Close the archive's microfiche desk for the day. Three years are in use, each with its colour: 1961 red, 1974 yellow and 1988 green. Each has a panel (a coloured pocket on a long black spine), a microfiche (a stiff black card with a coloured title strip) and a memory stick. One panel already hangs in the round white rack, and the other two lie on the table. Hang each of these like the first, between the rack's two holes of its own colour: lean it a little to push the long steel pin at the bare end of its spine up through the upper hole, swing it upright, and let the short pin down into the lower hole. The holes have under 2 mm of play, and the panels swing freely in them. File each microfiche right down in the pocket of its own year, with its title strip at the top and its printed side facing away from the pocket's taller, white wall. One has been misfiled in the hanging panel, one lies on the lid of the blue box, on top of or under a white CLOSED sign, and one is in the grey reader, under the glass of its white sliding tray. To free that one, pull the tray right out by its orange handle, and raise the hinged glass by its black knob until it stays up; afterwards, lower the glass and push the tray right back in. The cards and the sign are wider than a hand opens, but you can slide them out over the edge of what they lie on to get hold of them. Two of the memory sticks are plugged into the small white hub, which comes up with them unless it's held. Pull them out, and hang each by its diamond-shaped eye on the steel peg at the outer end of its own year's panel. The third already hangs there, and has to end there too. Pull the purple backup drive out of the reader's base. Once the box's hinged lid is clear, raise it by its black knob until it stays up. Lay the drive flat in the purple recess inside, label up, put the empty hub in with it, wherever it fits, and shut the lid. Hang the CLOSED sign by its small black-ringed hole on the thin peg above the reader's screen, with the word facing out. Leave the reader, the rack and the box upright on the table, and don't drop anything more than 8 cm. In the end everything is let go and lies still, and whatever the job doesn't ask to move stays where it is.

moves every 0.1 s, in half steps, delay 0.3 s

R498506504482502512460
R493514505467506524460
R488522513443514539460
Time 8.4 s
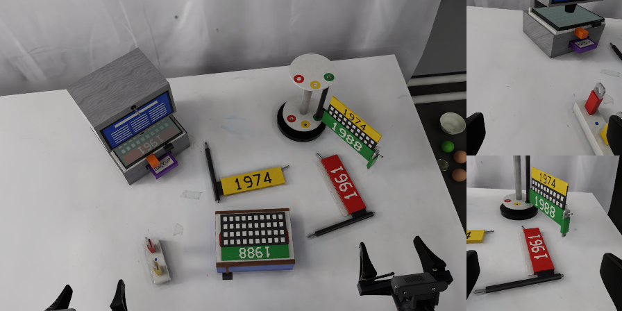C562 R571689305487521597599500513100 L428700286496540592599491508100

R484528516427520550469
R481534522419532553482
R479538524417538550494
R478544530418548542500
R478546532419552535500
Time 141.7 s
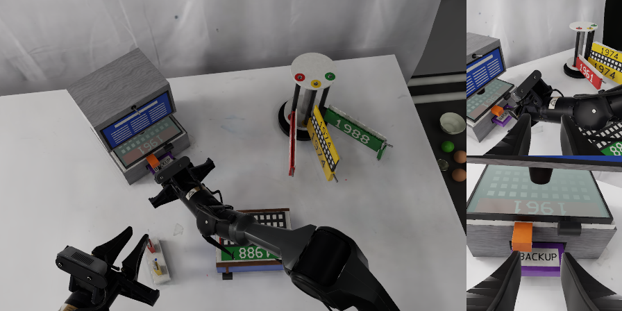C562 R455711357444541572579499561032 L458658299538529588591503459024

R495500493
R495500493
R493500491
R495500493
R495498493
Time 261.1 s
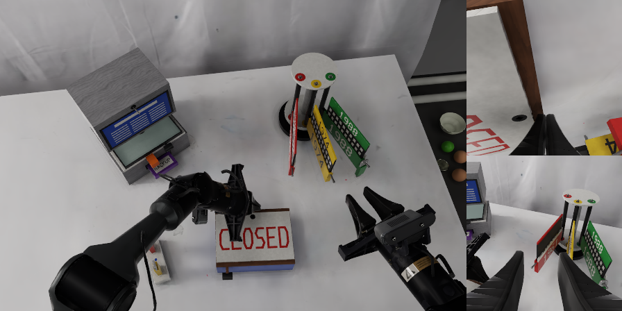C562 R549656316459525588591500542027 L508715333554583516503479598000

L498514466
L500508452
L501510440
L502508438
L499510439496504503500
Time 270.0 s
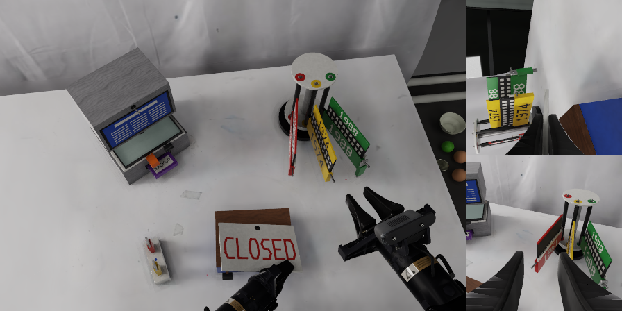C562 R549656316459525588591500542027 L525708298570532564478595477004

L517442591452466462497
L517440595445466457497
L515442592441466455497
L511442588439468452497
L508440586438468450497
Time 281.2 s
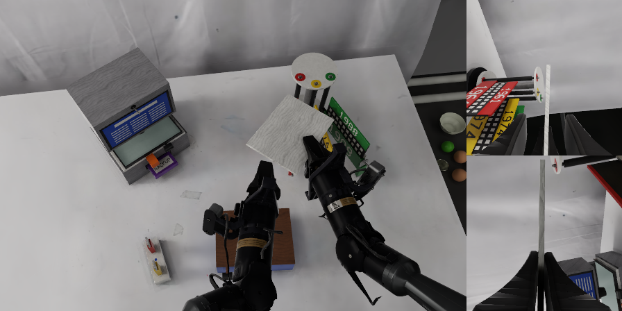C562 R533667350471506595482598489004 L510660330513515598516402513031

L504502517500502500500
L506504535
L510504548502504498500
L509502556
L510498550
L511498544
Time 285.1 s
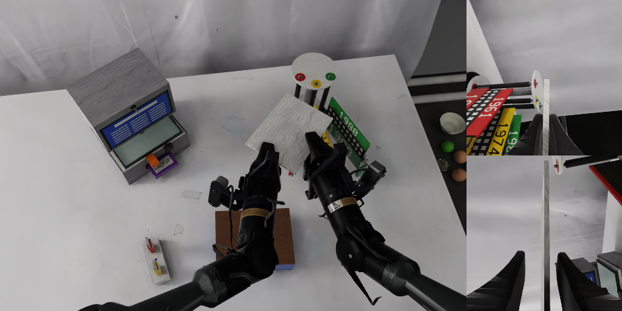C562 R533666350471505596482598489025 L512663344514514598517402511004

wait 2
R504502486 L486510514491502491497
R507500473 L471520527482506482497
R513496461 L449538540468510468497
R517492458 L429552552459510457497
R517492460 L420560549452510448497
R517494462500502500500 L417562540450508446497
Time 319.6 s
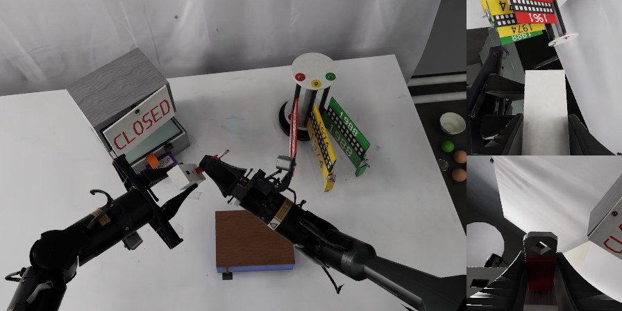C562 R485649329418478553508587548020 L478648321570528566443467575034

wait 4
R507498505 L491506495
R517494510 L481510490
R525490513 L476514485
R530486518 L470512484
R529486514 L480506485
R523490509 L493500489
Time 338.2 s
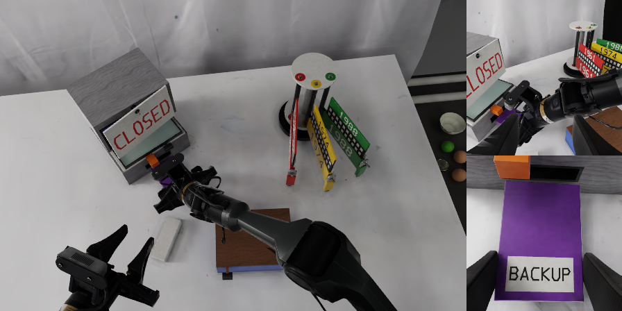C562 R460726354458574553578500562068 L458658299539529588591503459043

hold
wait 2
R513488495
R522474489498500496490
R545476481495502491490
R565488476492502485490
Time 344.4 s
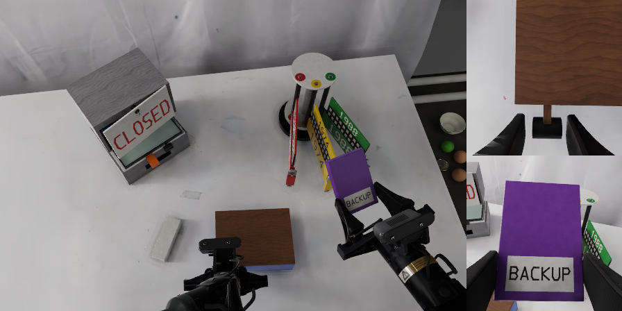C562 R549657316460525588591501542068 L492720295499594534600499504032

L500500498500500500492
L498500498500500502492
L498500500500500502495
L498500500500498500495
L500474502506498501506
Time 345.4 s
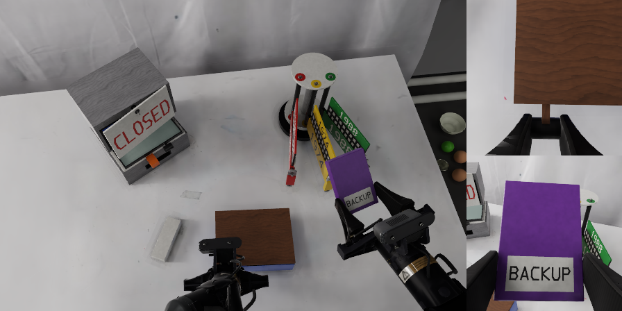C562 R549657316460525588591501542068 L493717296499593536600499504022

L495412544522500501500
L496416548522500501500
L497418558524500499500
L496422566524500499500
L495428574524500499500
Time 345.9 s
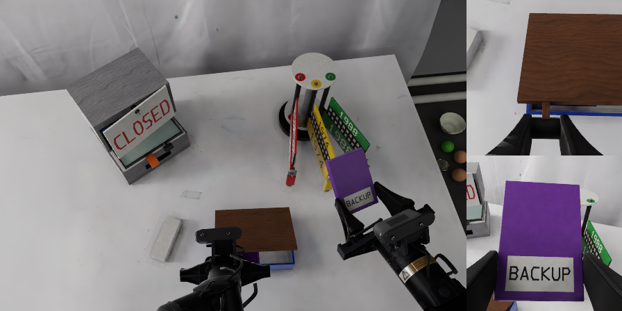C562 R549657316460525588591501542068 L492701300498588548600500504022

L494436580524500501500
L494446584524500501500
L494456586524500501500
L495466588524500501500
L495474590522500501500
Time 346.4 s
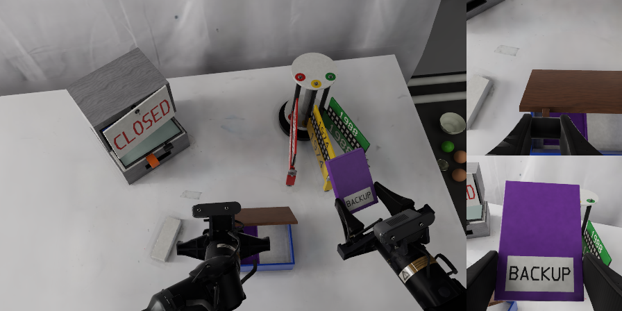C562 R549657316460525588591501542068 L492688313498580560600500504022

L496484586520500500500
L496492580518500500500
L496498564516500500500
L498502552512500499500
L498502532506500499500
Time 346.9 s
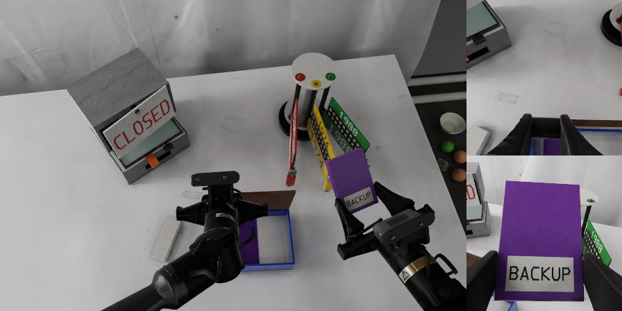C562 R549657316460525588591501542068 L491683330497570572600500504022

L498502518
L499502508
L499502506
L499502506
L500502504
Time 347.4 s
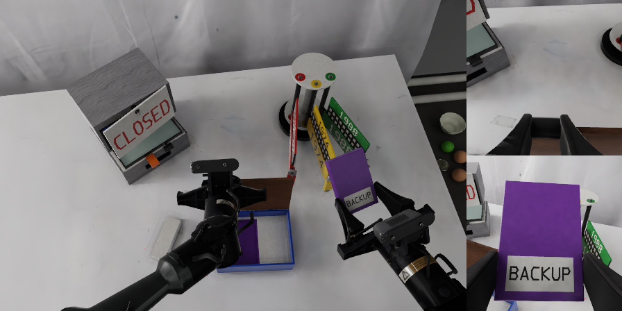C562 R549657316460525588591501542068 L491683337497565576600499504022

hold
hold
hold
hold
hold
L500500500500500500514
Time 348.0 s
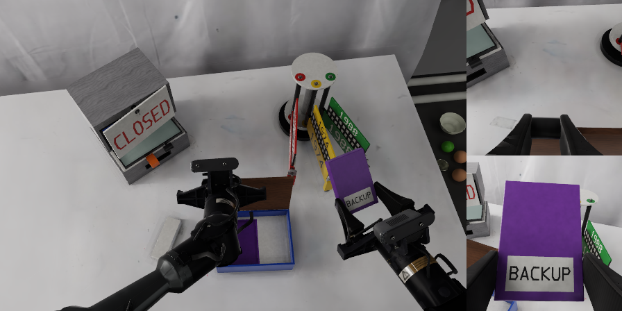C562 R549657316460525588591501542068 L491683337498565576600499504022

L500500500500500500512
L500500500500500500507
L502498498
L502496498
L502496498
hold
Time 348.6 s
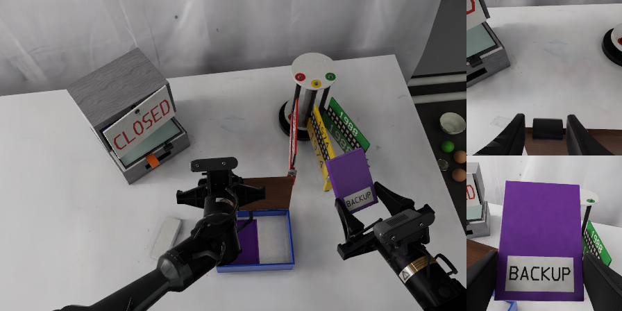C562 R549657316460525588591501542068 L491683338497565576600499504033

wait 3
L500478482
L500458466
R484516502486496502490 L494440453500502500500
R466532502471492505490 L488432446498504500500
R440558499451490508490 L462438435496520498500
R420576494434492510490 L436448426493536495500
R413586487427498505490 L416458415501548492500
R413590483428502499490 L408462412511552489500
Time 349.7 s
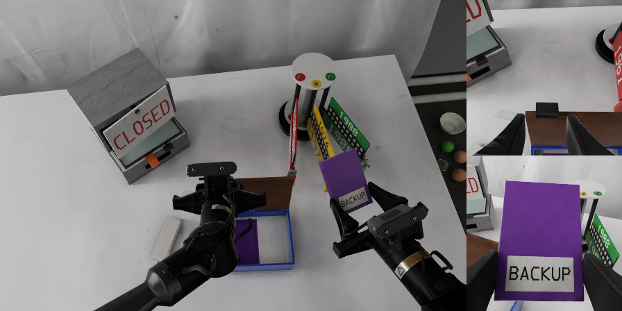C562 R546659317457532584590505544068 L490675330500566575600498502033

R416590480432508492490 L408462410529548489500
R416590478435512488490 L412458413544542489500
R416592478442520481490 L421458422553530492500
R418594480449524476490 L428460429559520497500
R416598482461528471490 L446468449551510498500
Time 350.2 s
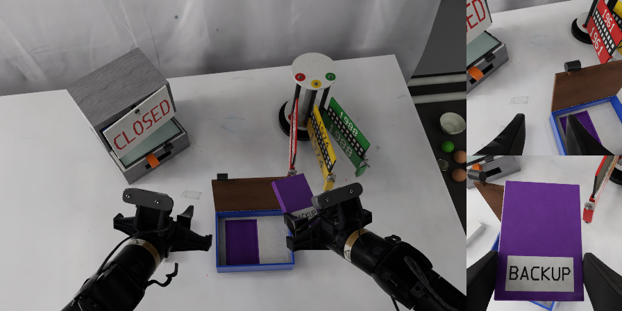C562 R527677315456569558589527537068 L471666312527561575596493471033

R416602482470530466490 L458474465542504499500
R427596485484526468490 L478480481526500499500
R443586489495522471490 L491490493512500499500
R470576494500514480490 L498494500
R490570501501510488490 L498496500
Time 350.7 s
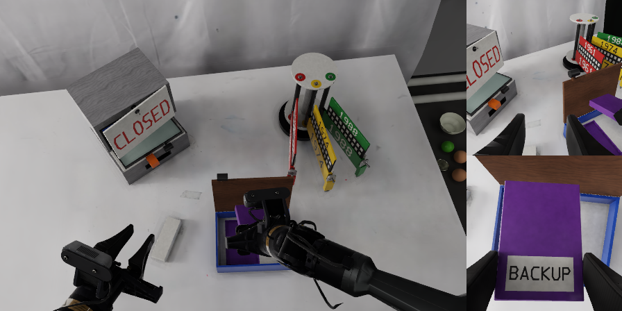C562 R507698311478590538597518514068 L458659300538533587591502459033

R504562502501506494490
R506558503
R508540501
R508522499
R510508499
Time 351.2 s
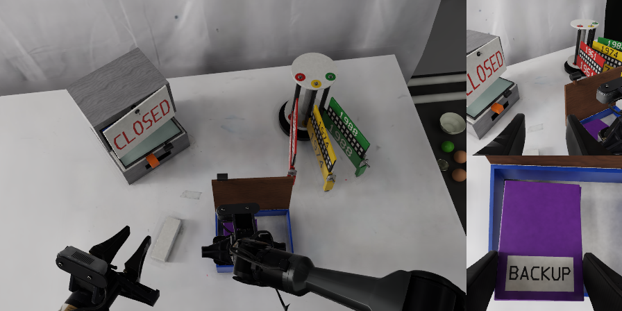C562 R500713310490592538600508506068 L458658299538530587591503459033

R510504497
R512504497
R512504497
R510504497
R506500499
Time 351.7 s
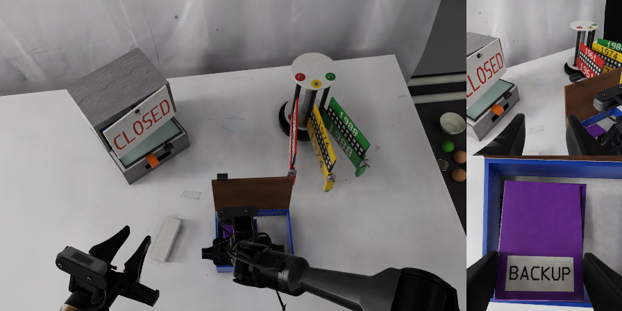C562 R499716311490592538599508506068 L458658299538529588591503459033

hold
hold
hold
R502506500502500500507
R502516500
R500522502
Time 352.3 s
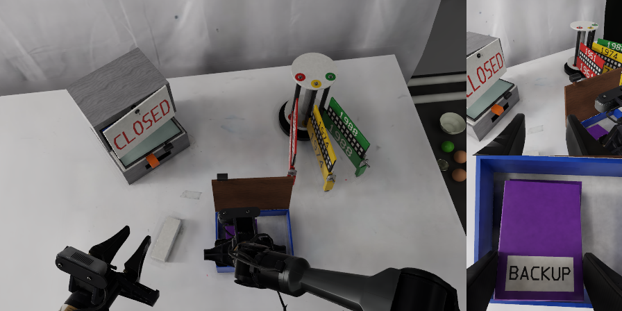C562 R501717310491592538600507506068 L458658299538529588591503459033

R498526502
R496520502
R496516500
R496510500
R498508500
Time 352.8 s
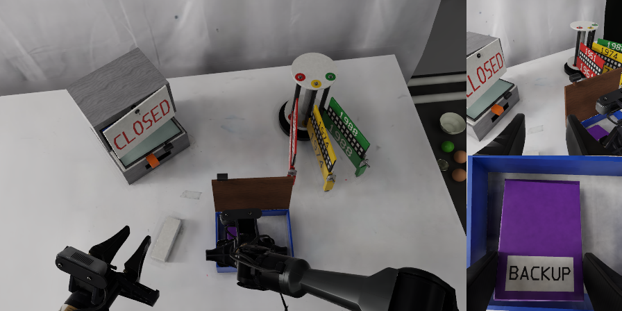C562 R501719311492592539600507506068 L458658299538529588591503459033

R501508506
R505508511
R505506513
R508506517
R506506513
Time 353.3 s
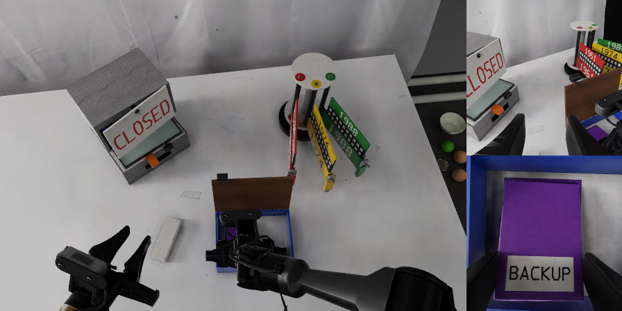C562 R501720311491592539600507506068 L458658299538529588591503459033

R505506509
R502508504499500494500
R500510504499500488500
R500512504494500485500
R500514502488500486500
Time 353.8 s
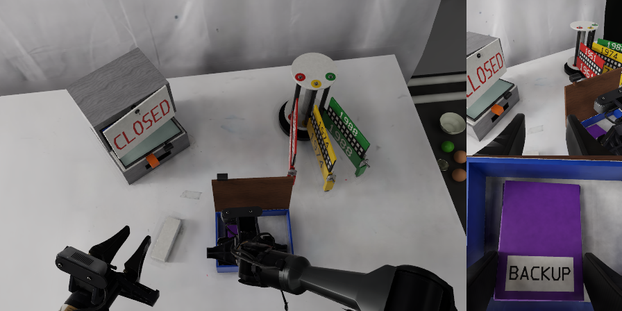C562 R501720312491592539600508506068 L458658299538529588591503459033

R502518500479500491500
R500522498472500495500
R500528496474500497500
R499532494478500497500
R498524496486500498500
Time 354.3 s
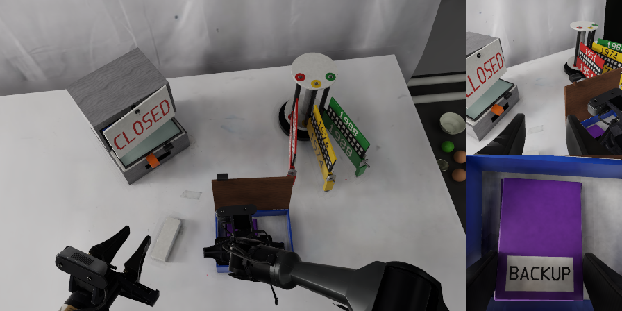C562 R501721312497594534600501506068 L458658299538529588591503459033

R498516498492500499500
R500510500
R500510500
R500510500
R500510500
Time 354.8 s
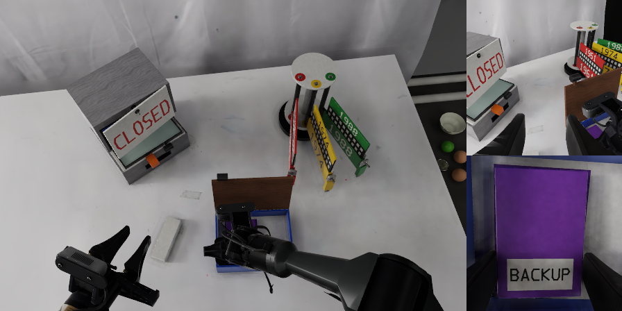C562 R501725311498597524600501506068 L458658299538529588591503459033

R500508500
R500508500
R500504500
hold
hold
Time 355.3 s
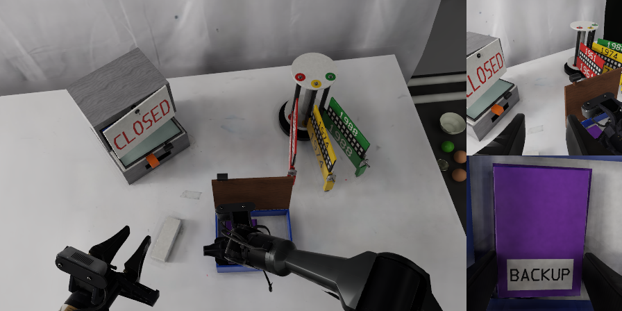C562 R501725311498597523600501505068 L458658299538529588591503459033

R500500500500500500514
R500500500500500500509
hold
R500496500
R500494500
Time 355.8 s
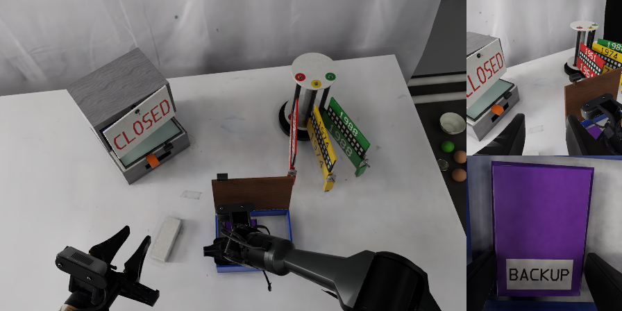C562 R501726311498597522600500507076 L458658299538529588591503459033

R500496500
R500496500
R500496500
hold
hold
hold
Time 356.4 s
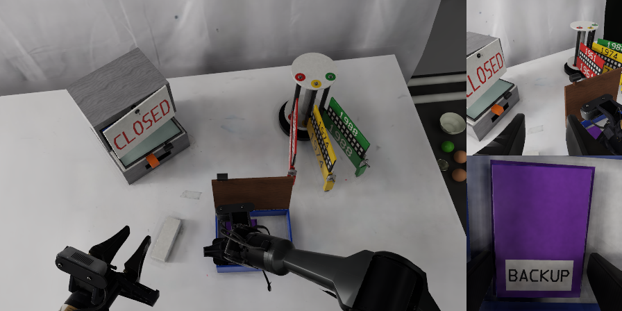C562 R501726311498597522600500506077 L458658299538529588591503459033

hold
hold
R500478498 L501522510492498503516
R500454496 L502544520481498508516
R505434495 L502582534466496514509
R509424495500498500500 L501610542453494521500
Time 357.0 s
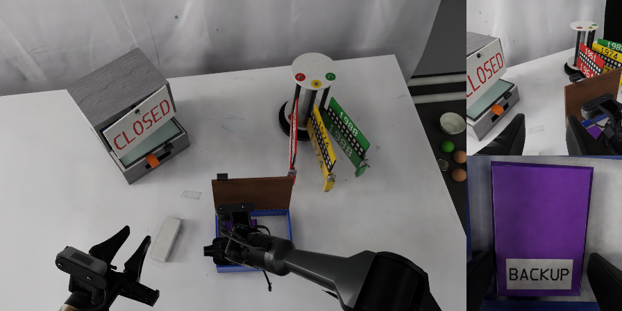C562 R501726311498597523600501506077 L458658299538529588591503459037

R528416499503490508500 L501626540447494522500
R546410506506484515500 L497628538445494522500
R569404514515480524500 L494626535445494520500
R580402518521476529500 L494624534445494518500
R582400520533474530500 L494626530446494516500
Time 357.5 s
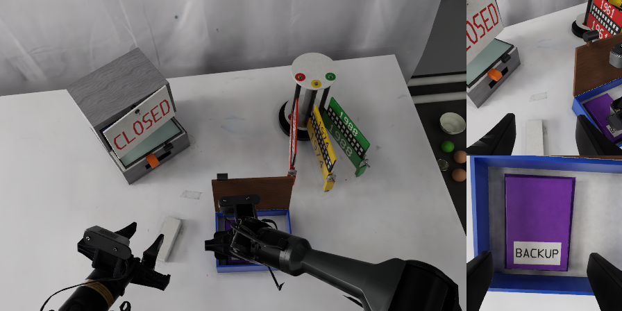C562 R503712311493597524600506507077 L458676306531555578592503462049

R580400520541474531500 L493630525446492516500
R576402519551476526500 L491622521452494514500
R574402517556480523500 L490612519456494513500
R573404515562484518500 L492586513467496508500
R573402515567488514500 L493564509473496507500
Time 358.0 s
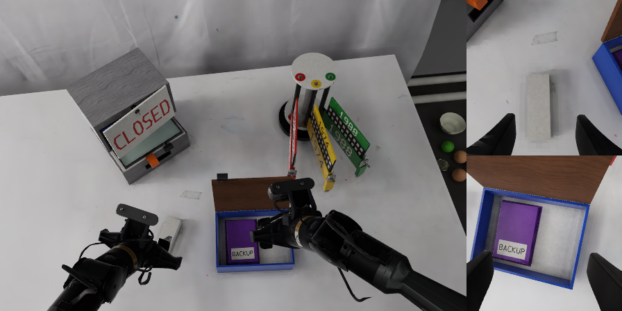C562 R521691315469586540595523524077 L456703312519583552594500466049

R571404511569492508500 L498536504483498504500
R572406507572496505500 L500518502492500501500
R568412502568500500500 L500508498
R564416500567504496500 L500504498
R547434498551504494500 L500504498
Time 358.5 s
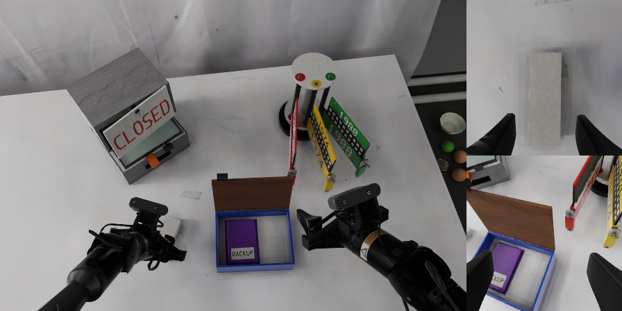C562 R538671317456557569589519540077 L455718315513592536595499469049

R534450498539504495500 L500504498
R518472500523502497500 L500504498
R506486501512500497500
R500492502
R498492502
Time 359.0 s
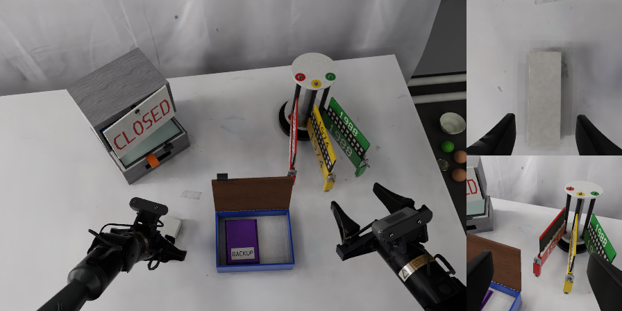C562 R549658316459528587591502542077 L455718315513593535595499469049

R498494502
R498494502
R498494502
R498496502
hold
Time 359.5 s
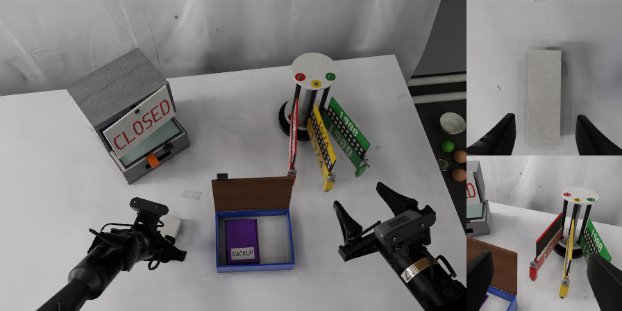C562 R550657316459525588591501542077 L455718314513593535595499469049

hold
hold
L501522510
L503544523
L507558529
L508558533
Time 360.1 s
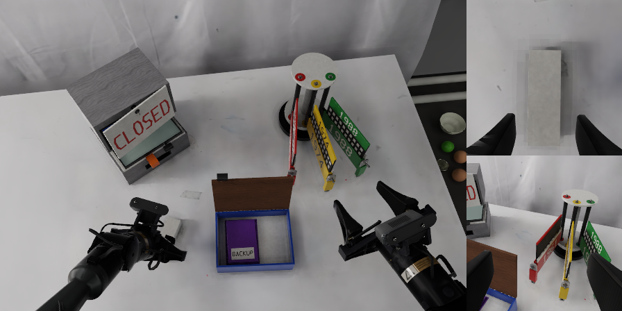C562 R550656316459524588591501542077 L455718314513593535595499469049

L507542527
L506530521
L504512515
L503504510
L503498508
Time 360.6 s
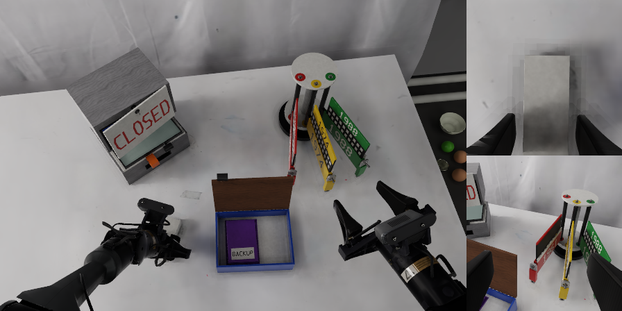C562 R550656316459524588591501542077 L456729318512594532595498469049

L503496508
L501496506504500500460
L501498506504500500460
L502498504504500500465
L500498502502500500466
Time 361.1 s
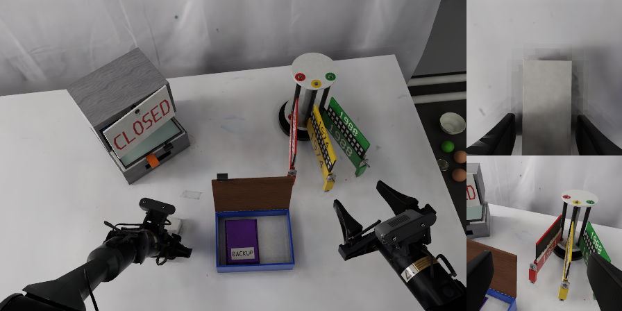C562 R550656316459524588591500542077 L456731319513594533595498469042

L500500502500500500466
L500500500500500500466
hold
hold
hold
